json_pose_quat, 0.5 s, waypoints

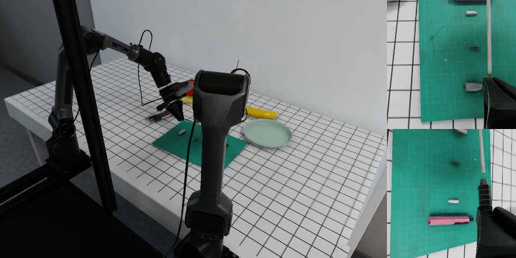R 344 -80 103, 35 46 -81, 90 7 43, 13. L 345 88 80, 1 -55 -84, -100 0 -1, 1. Camera -351 -530 668, 64 51 -56, 63 -78 1
{"right": {"position": [0.344, -0.080, 0.103], "rotation": [0.016, -0.611, -0.731, -0.305], "gripper": 0.013}, "left": {"position": [0.345, 0.088, 0.080], "rotation": [0.198, 0.678, -0.678, 0.205], "gripper": 0.001}}

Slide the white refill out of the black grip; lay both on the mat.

{"right": {"position": [0.340, -0.081, 0.105], "rotation": [0.023, -0.611, -0.731, -0.302], "gripper": 0.000}, "left": {"position": [0.343, 0.089, 0.079], "rotation": [0.204, 0.678, -0.677, 0.200], "gripper": 0.000}}
